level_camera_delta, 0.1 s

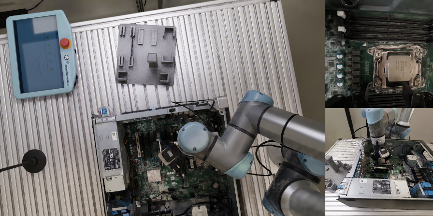R 86 1047 -78, 3 99 -17, 13 -17 -98, 55. Camera 1088, 0 100 6, 100 0 0

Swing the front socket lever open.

R501504498500500500499
